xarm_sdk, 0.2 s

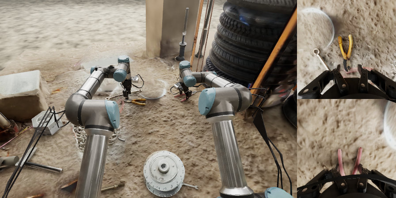R 848 -319 12, 8 -16 -98, 89 46 0, 70. L 832 135 63, 0 -2 -100, -96 27 0, 65. Camera -142 69 855, 76 -7 -65, -9 -100 0
right.set_servo_cartesian([848.3, -318.6, 12.5, -180.0, 10.1, 117.1])
right.set_gripper_position(682)
left.set_servo_cartesian([831.8, 134.9, 63.5, -179.9, -1.0, -105.9])
left.set_gripper_position(632)

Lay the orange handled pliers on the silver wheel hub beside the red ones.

right.set_servo_cartesian([848.5, -318.6, 12.3, -179.9, 10.1, 117.1])
right.set_gripper_position(379)
left.set_servo_cartesian([826.9, 125.5, 56.4, -180.1, -0.1, -106.4])
left.set_gripper_position(628)
